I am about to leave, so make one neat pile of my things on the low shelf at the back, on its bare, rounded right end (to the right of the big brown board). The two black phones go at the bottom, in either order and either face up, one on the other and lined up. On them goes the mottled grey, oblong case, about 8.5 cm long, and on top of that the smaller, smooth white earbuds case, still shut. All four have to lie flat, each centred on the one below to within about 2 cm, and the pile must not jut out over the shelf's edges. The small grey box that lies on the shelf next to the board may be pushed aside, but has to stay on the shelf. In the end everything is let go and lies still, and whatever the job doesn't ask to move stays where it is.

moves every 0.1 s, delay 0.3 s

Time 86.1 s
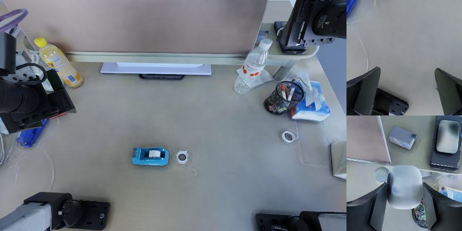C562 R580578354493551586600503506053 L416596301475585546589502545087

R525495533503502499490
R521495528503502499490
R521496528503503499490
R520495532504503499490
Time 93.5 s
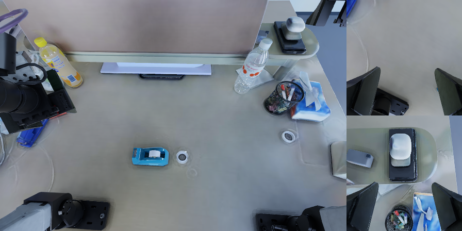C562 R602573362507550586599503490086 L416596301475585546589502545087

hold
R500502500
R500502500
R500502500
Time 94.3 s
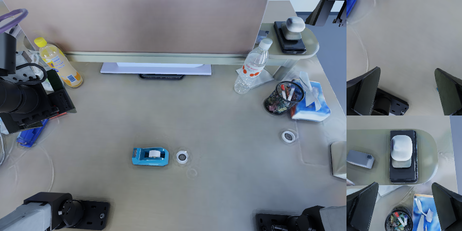C562 R602573363506549587600503491086 L416596301475585546589502545087

R500502500
hold
hold
hold
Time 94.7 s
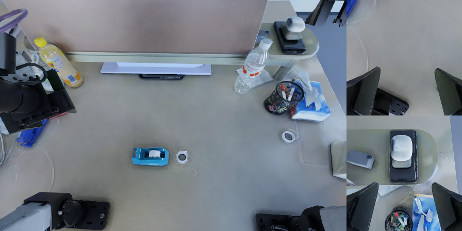C562 R602573363506549587600503491086 L416596301475585546589502545087

hold
hold
hold
hold
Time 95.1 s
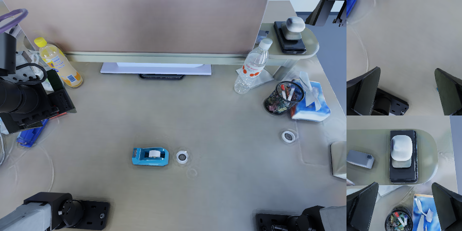C562 R602573363506549587600503491086 L416596301475585546589502545087

done
